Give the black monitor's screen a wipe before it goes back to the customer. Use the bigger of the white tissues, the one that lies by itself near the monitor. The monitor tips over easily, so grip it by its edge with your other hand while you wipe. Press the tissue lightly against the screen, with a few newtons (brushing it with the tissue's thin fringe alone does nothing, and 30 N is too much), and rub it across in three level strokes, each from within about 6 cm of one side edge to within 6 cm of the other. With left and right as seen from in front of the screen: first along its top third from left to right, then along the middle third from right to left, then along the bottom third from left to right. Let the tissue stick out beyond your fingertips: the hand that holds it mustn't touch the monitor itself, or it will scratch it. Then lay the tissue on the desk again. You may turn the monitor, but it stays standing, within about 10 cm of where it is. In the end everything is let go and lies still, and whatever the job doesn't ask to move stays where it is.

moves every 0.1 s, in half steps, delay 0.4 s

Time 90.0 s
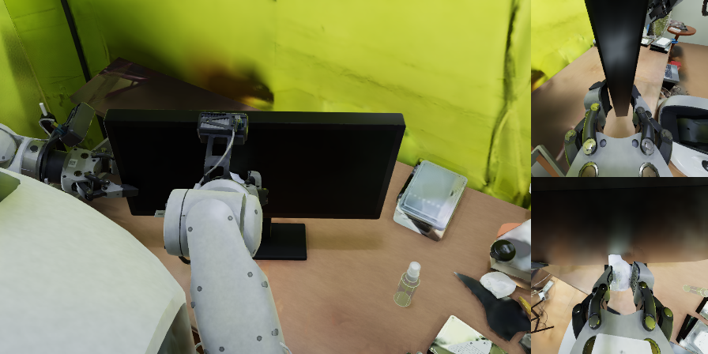C549 R485662387505564577600499494032e504647267 L446671396598521493493500400032e353604350

R421494503
R432494503
R441494503
R451494501
R461494501e500496520
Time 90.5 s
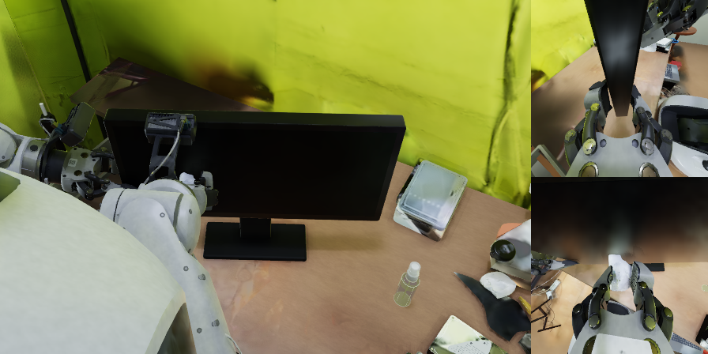C549 R466663387504565576600500494032e495645270 L446671396598521493493501400031e353604350

R466494501e507498521
R473494503 L503498497
R472494501 L503498497
R474494500 L503498497
R474494500 L503498497
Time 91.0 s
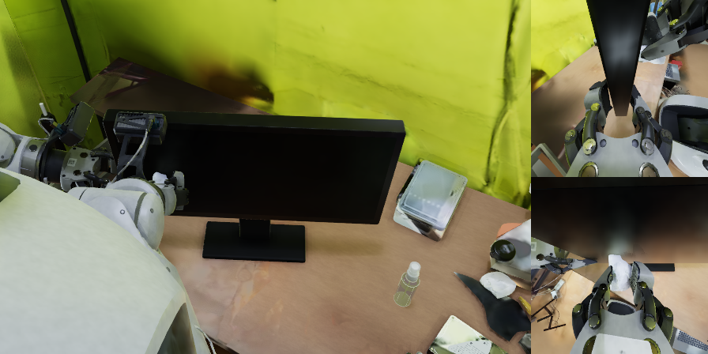C549 R458662387504565576600501494032e491644272 L446671396598521494493501400031e353604350

R477494501e508498518 L503498497
R477494501e511498521
R486496502
R489496500
R491496499
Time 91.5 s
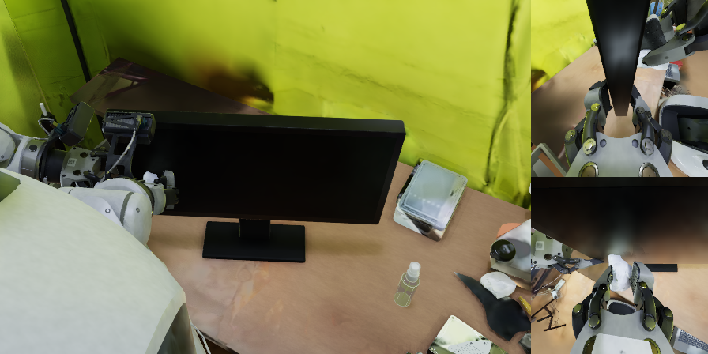C549 R454662387504565576600501494032e491644274 L446671396598521494494501400031e353604350

R491496499
R491496499
R491496499
R491496499
R491496499
R493496499
R493496499
R491496499
R491496499
R494498500
R496498500
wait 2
